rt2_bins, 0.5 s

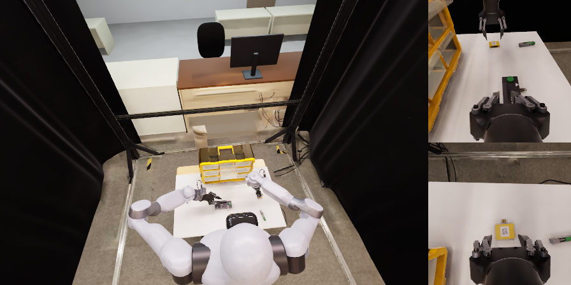R 456 -282 44, 2 -26 -97, -100 -5 -1, 60. L 421 14 67, -1 -76 -65, -100 1 0, 26. Camera -80 74 1383, 63 -3 -78, -9 -100 -3

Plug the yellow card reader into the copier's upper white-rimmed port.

0 126 128 112 128 129 139 84 128 128 128 128 128 128 181
